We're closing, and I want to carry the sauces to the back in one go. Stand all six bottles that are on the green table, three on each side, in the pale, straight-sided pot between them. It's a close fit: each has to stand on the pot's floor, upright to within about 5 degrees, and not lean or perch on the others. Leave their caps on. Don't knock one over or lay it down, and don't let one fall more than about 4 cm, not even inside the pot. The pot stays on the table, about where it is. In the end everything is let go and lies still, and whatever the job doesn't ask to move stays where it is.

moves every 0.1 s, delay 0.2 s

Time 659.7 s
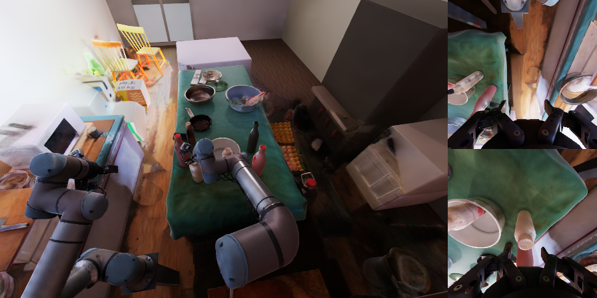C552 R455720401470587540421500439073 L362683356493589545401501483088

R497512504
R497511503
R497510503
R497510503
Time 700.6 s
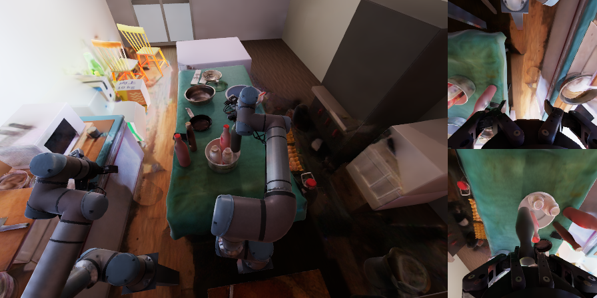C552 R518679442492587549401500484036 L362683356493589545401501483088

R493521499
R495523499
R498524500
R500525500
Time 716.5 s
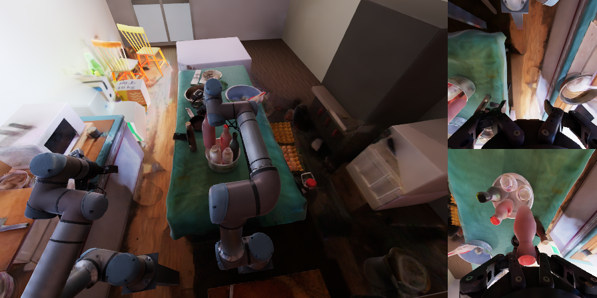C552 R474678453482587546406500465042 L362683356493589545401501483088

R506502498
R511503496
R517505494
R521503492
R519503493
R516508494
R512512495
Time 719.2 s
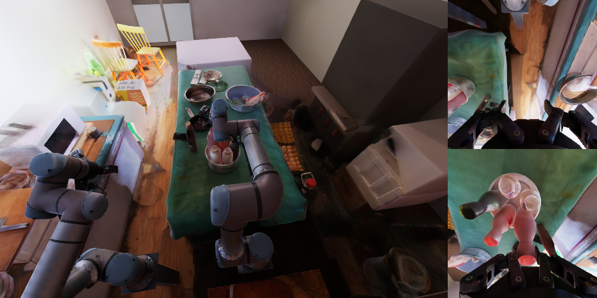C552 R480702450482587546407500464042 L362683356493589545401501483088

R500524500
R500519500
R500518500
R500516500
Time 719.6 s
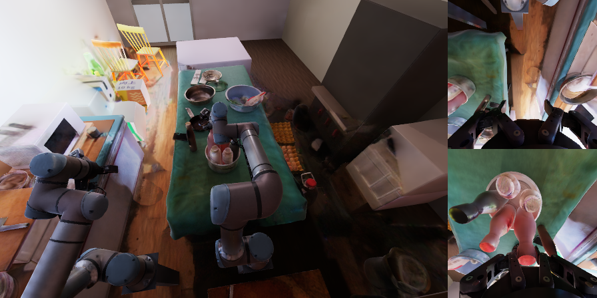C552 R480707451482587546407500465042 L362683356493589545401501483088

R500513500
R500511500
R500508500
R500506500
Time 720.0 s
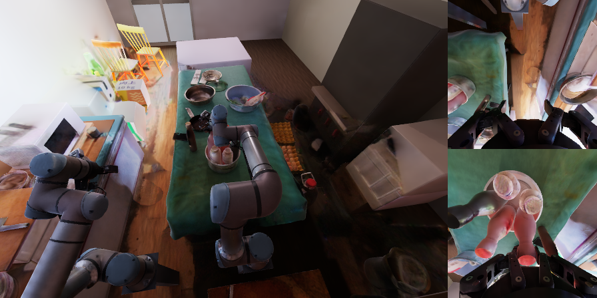C552 R480711451482587546407500465042 L362683356493589545401501483088

R500504500500501500517
R500502500500501500516
R500501500500501500516
R500501500500501500516
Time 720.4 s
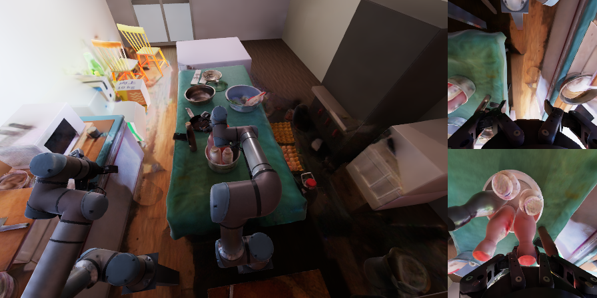C552 R480712451482587546406500465042 L362683356493589545401501483088

R501495498500500500514
R502490496
R498471496500500500507
R494453497500500500507
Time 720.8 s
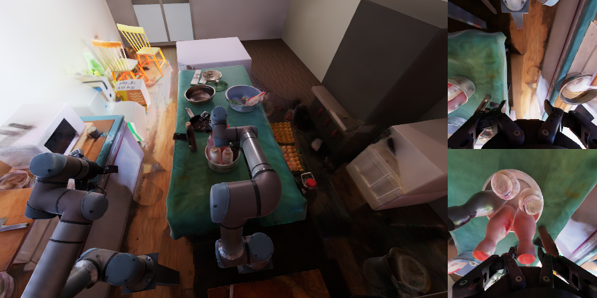C552 R480712451482587547406500465058 L362683356493589545401501483088

R494457498500500500507
R494466498500500500507
R497479498
R498489499
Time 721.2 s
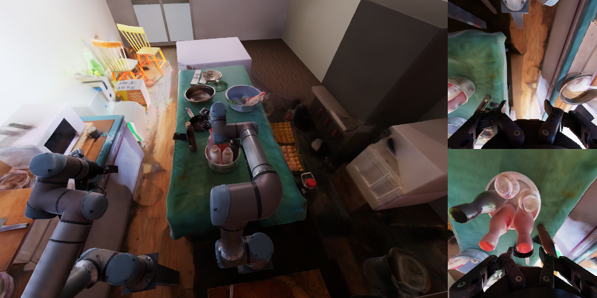C552 R479704450482587547406500465065 L362683356493589545401501483088

R499495499
hold
R501503500
R501504500
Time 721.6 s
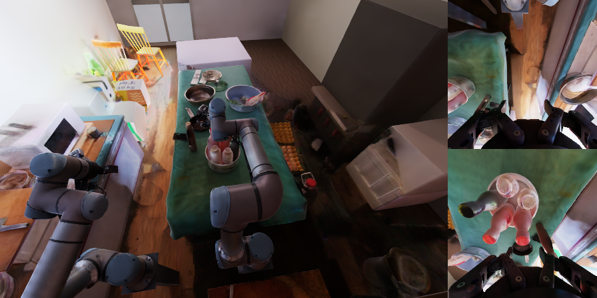C552 R478699450482587547406500465065 L362683356493589545401501483088

R501504500
R501504500
R501503501
R501502501
hold
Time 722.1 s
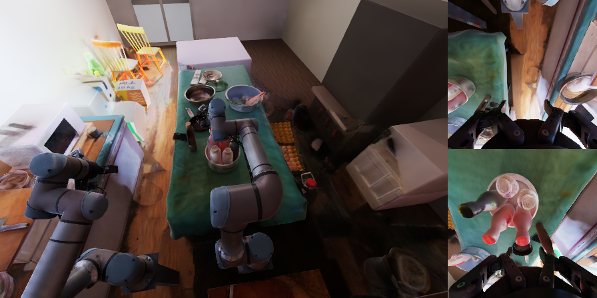C552 R478699450482587547406500465065 L362683356493589545401501483088

R490501507500499500500
R463504522499495500500
R426509539500491500500
R391516551500487500500
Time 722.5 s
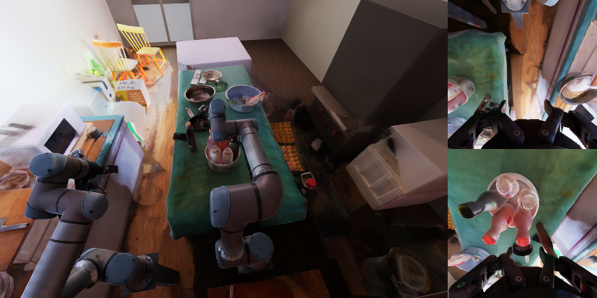C552 R478700450482586547406500465065 L362683356493589545401501483088

R405515543500489500500
R397520539500488500500
R412520529500490500500
R435515519500493500500
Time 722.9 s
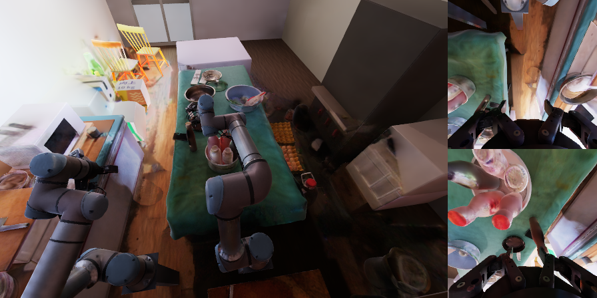C552 R458703460478586545410500457065 L362683356493589545401501483088

R457510512500496500500
R476506506
R488503503
R494501501
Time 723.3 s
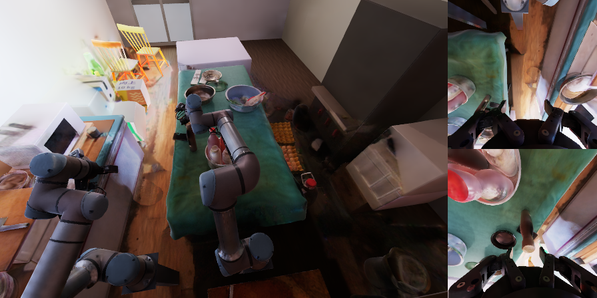C552 R442707466475586544413500451065 L362683356493589545401501483088

R496500500
R498500500
hold
hold
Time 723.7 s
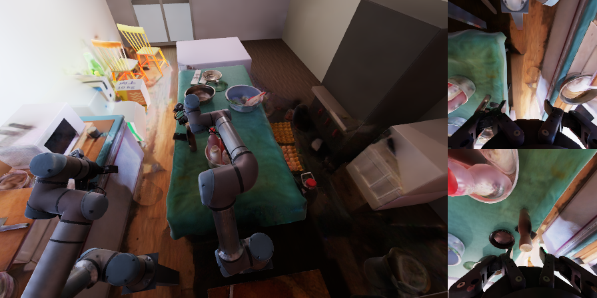C552 R439707467475586544413500451065 L362683356493589545401501483088

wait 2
R500504501
R499507502
R498510503
R498513504
R497513504
R497513504
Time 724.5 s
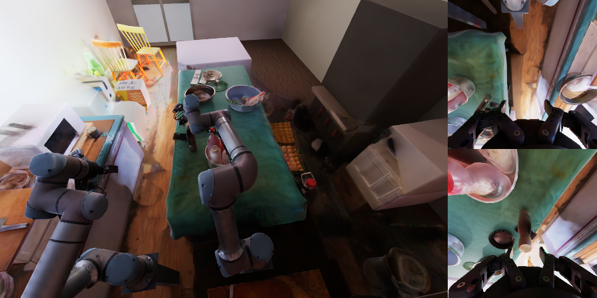C552 R439708467475586544413500451065 L362683356493589545401501483088

R497512504
R498511503
R498510503
R498509503
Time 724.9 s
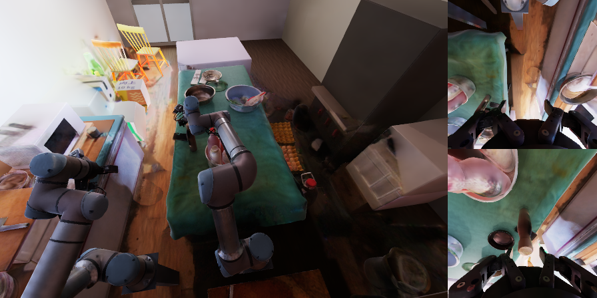C552 R438711468475586544413500451065 L362683356493589545401501483088

R498508502
R499508502
R499507502
R499507502
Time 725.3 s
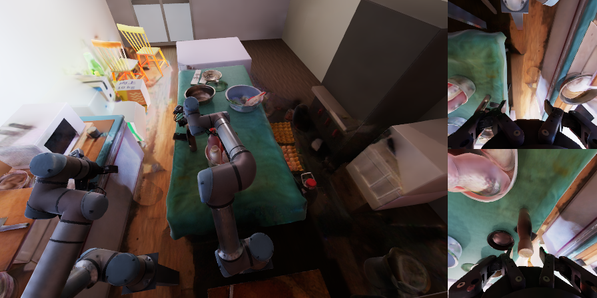C552 R438713469475586544413500451065 L362683356493589545401501483088

R499506502
R499506502
R499505501
R499505501
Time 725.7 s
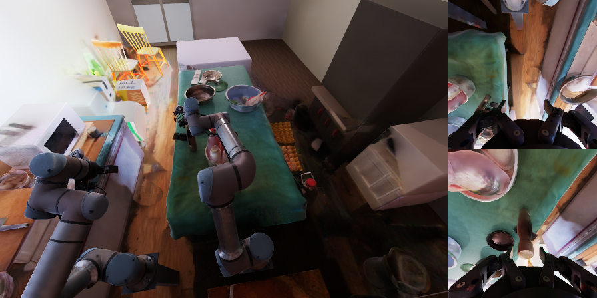C552 R438714469475586544413500451065 L362683356493589545401501483088

R499505501
R499505501
R499505501
R499505501
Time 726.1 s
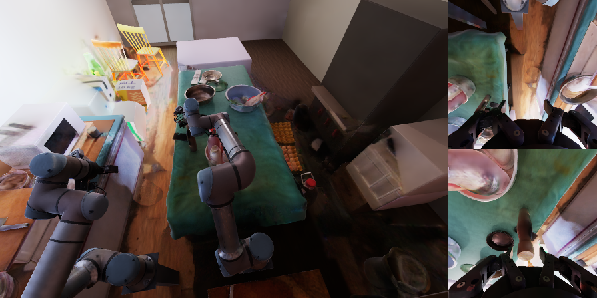C552 R437715469475586544413500451065 L362683356493589545401501483088

R499505501
R499505501
R499504501
R499503501
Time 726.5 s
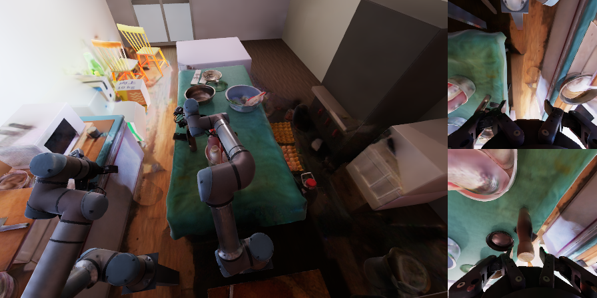C552 R437716470475586544413500451065 L362683356493589545401501483088

R500502501
hold
hold
hold
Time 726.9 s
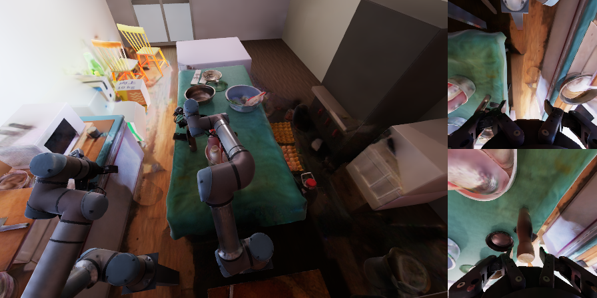C552 R437717470475586544413500451065 L362683356493589545401501483088

hold
R500500500500500500460
R500500500500500500460
R500501500499500500460
hold
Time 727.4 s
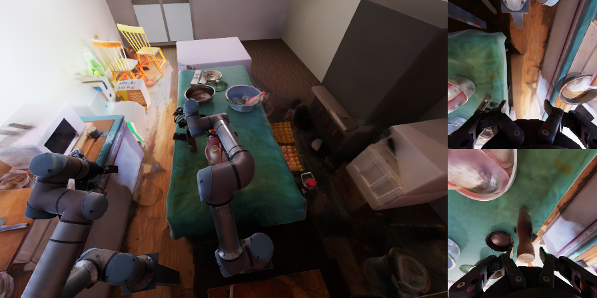C552 R437717470475586544413500451065 L362683356493589545401501483088

R500500500500500500460
R500500499500500500461
R500500499500500500461
R500500499500500500461
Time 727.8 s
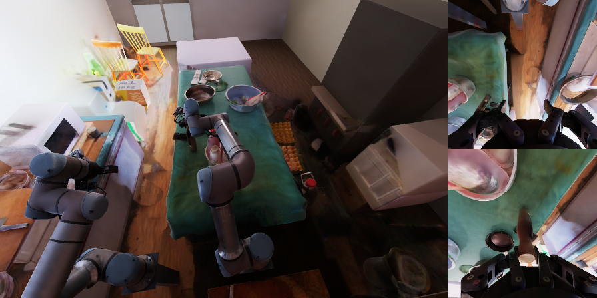C552 R437717470475587544413500451039 L362683356493589545401501483088

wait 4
R500490499
R500480499
R508461490
R515441482
R522425472
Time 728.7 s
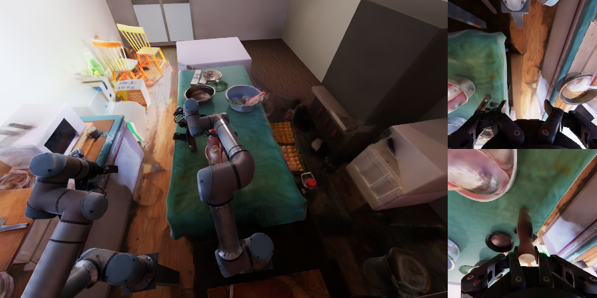C552 R437717470476587543413500451039 L362683356493589545401501483088

R520437475
R523435471
R525433468
R529427463
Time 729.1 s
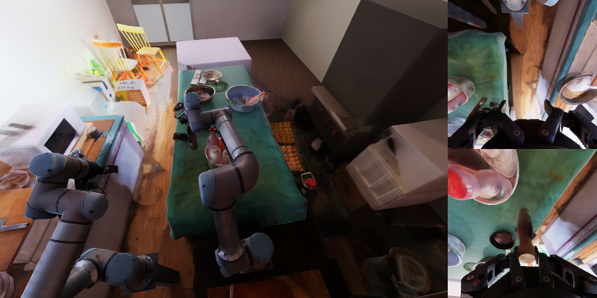C552 R441703465476587543413499451039 L362683356493589545401501483088

R523440470
R525437468
R526434466
R529427463
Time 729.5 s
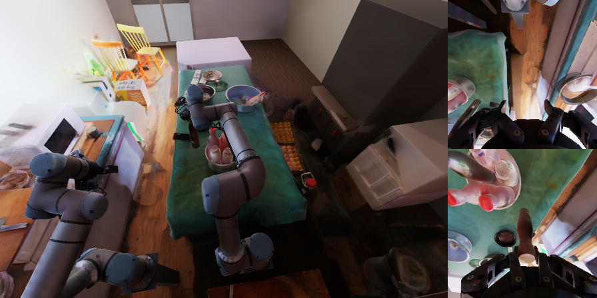C552 R447689457476587542413499451039 L362683356493589545401501483088

R523439470
R525436468
R526433466
R529427462
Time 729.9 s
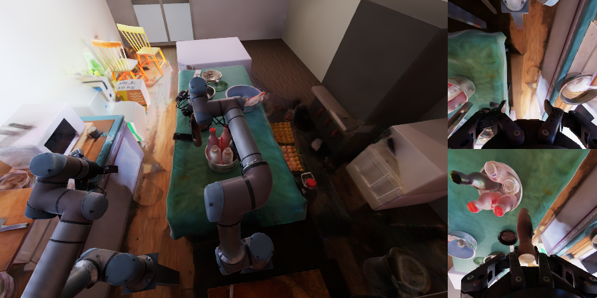C552 R453675449476587542413499451039 L362683356493589545401501483088

R524440469
R525437467
R526434465
R529428462
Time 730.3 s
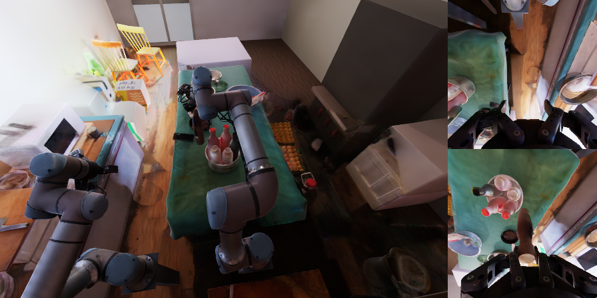C552 R459660442475587542413499451039 L362683356493589545401501483088

R523440469
R525437467
R518454475
R513466482
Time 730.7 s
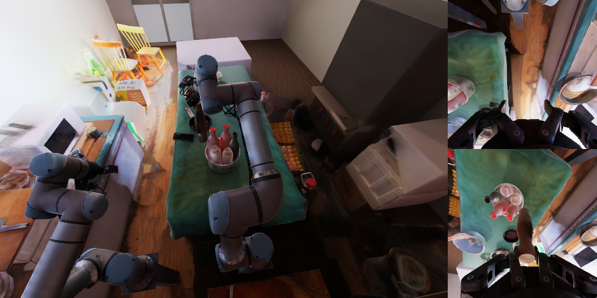C552 R465647435475587543413499451039 L362683356493589545401501483088

R508478489
R504486494
R502491496
R501493498
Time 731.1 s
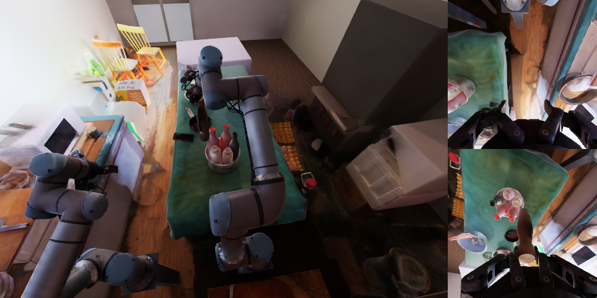C552 R469638429475587543413499451039 L362683356493589545401501483088

R501494498
R500496499
hold
hold
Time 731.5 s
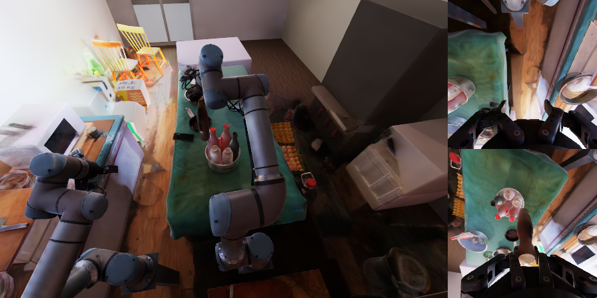C552 R469636429475587543413500451039 L362683356493589545401501483088

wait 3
R505506504499503499490
R521518511499513499490
R541533519498526499490
R562548525498539499490
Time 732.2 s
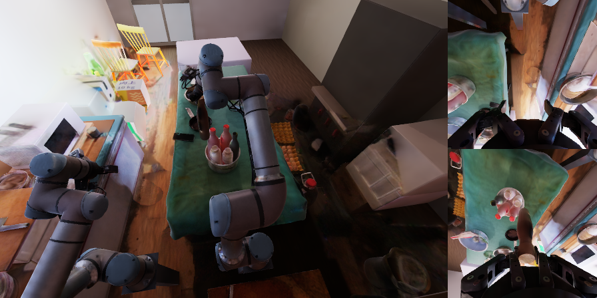C552 R470636429476587544413500452039 L362683356493589545401501483088

R577556526499547500490
R579557523501548500490
R568548517502541500490
R548533510502529500490
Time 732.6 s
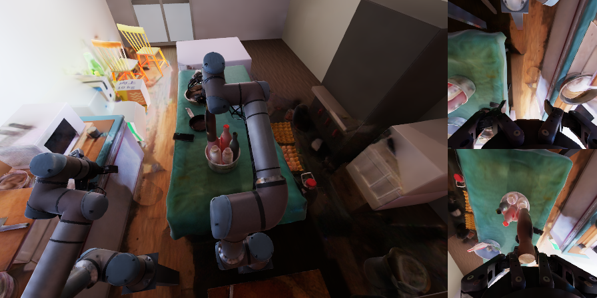C552 R482645434489587547403500477039 L362683356493589545401501483088

R530520505501518500490
R516511502500510500490
R509506501500505500490
R505503501
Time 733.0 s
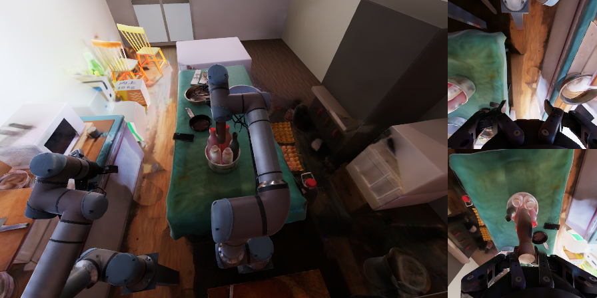C552 R495654437502587550400500504039 L362683356493589545401501483088

R503502500
hold
hold
hold
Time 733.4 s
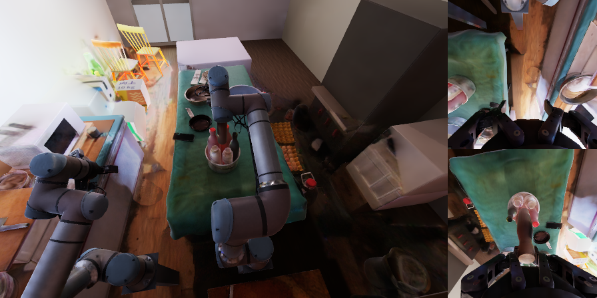C552 R496655438504587550400500507039 L362683356493589545401501483088

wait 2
R501504504
R504508508
R506512511
R506514512
R505518510
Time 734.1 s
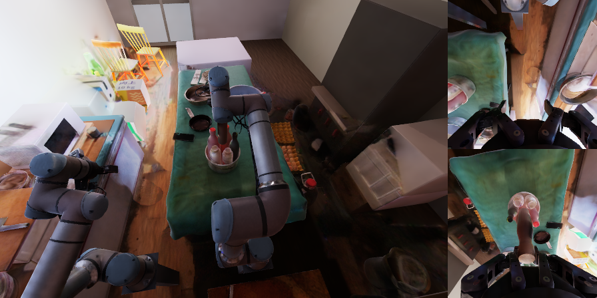C552 R497656438504587550400500507039 L362683356493589545401501483088

R503521507
R502523505
R501525503
R500519502
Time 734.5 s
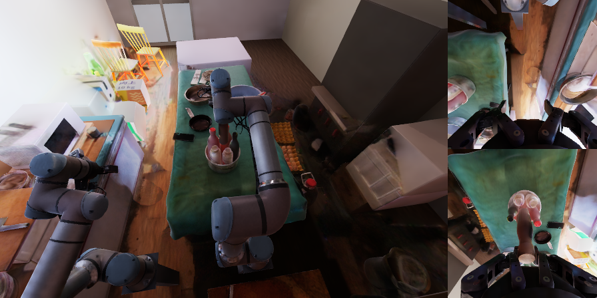C552 R498660440504587550400500507039 L362683356493589545401501483088

R500519500
R500519500
R500521500
R500523500
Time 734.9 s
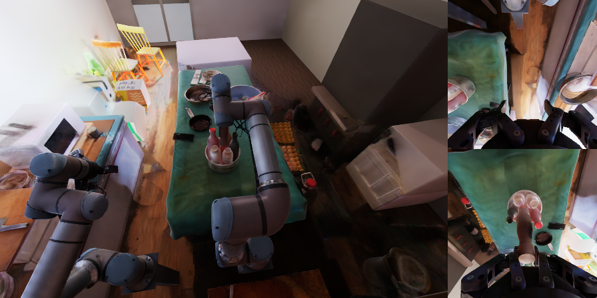C552 R498665441504587550400500507039 L362683356493589545401501483088

R499524500
R499525500
R499525500
R499525500
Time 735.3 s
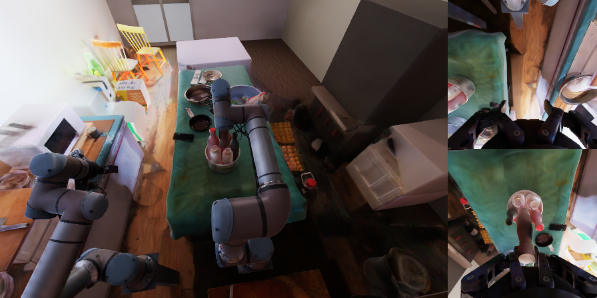C552 R498670441504587550400500507039 L362683356493589545401501483088

R499519500
R499519500
R499519500
R499521500
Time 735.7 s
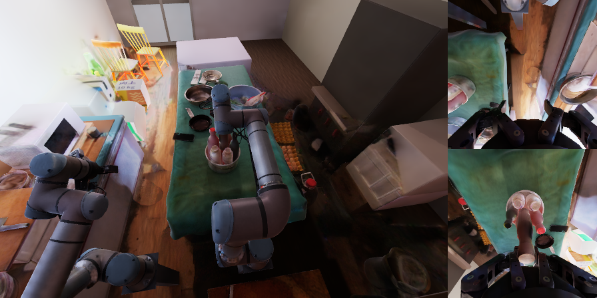C552 R498676441504587550400500507039 L362683356493589545401501483088

R499523500
R499518500
R500519500
R500519500
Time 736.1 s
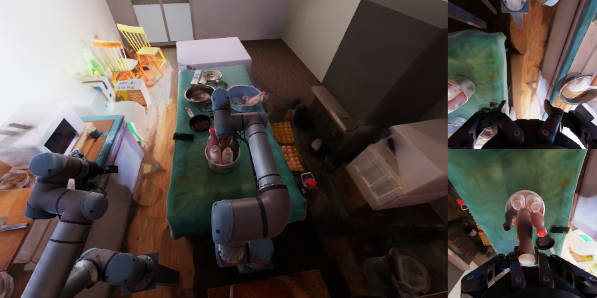C552 R498681441504587550400500507039 L362683356493589545401501483088

R500521500
R499523500
R499524500
R499525500
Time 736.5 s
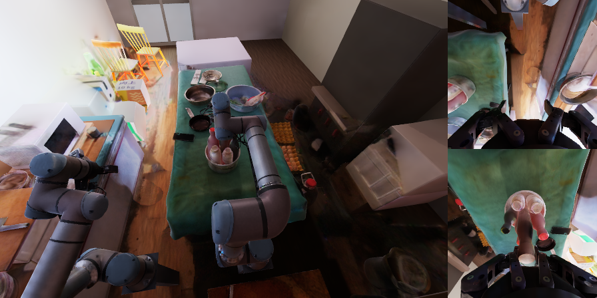C552 R498685441504587550400500507039 L362683356493589545401501483088

R499525500
R499526500
R499526500
R499527500
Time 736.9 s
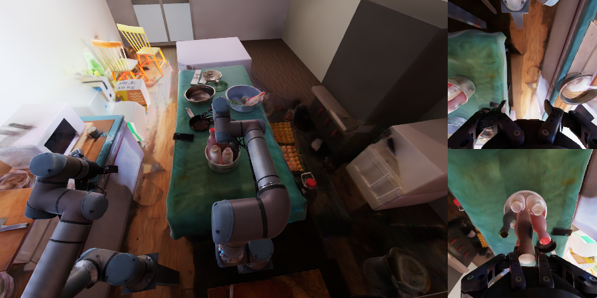C552 R498691441504587550400500507039 L362683356493589545401501483088

R499527500
R499527500
R499521500
R499521500
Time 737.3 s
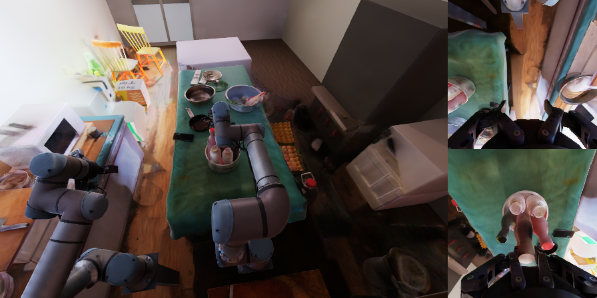C552 R498697441504587550400500507039 L362683356493589545401501483088

R499521501
R499523501
R499525501
R499520500
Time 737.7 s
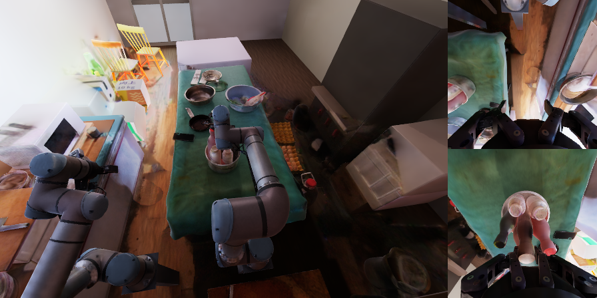C552 R498701441504587550400500507039 L362683356493589545401501483088

R499521500
R499521500
R499523500
R499525500
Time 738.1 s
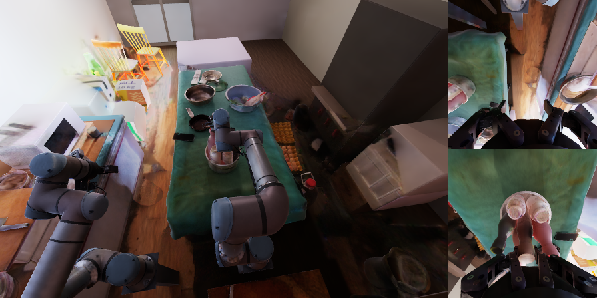C552 R498706441504587550400500507039 L362683356493589545401501483088

R499520500
R499518500
R499516500
R499514500
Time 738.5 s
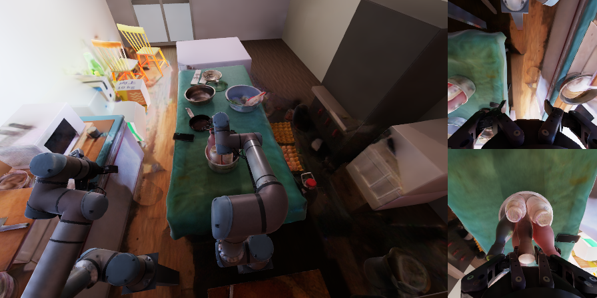C552 R498711441504587550400500507039 L362683356493589545401501483088

R499512500
R499509501
R499507501
R499505501500500500517
